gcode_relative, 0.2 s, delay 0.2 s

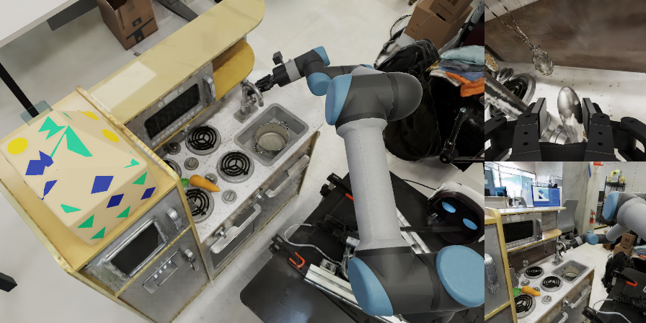R 829 -247 150, 51 73 -45, 51 -68 -52, 34. Camera 181 439 1226, 36 -36 -86, -71 -71 0

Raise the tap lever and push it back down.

G91 G1 X0.0 Y0.0 Z0.0 A0.0 B0.0 C0.0 S33.7
